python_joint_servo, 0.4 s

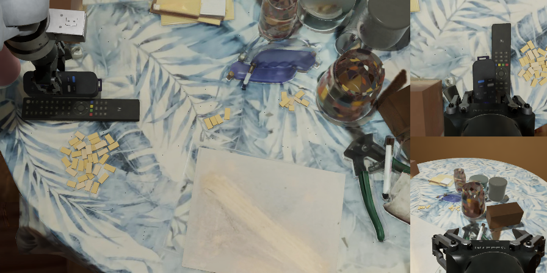R joints -121 72 70 136 20 -31 -37, 306 -330 186, 80 23 -56, 28 -96 1, 102. L joints 143 59 -57 -73 -52 15 43, 533 300 52, 1 0 -100, -100 1 -1, 45. Camera 136 31 1041, 29 0 -96, 1 -100 0
right.servo_j([-2.105, 1.259, 1.230, 2.372, 0.357, -0.546, -0.641])
right.gripper.move(0.102)
left.servo_j([2.499, 1.023, -0.987, -1.281, -0.910, 0.260, 0.757])
left.gripper.move(0.045)

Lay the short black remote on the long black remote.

left.servo_j([2.471, 0.997, -0.981, -1.379, -0.916, 0.309, 0.712])
left.gripper.move(0.030)
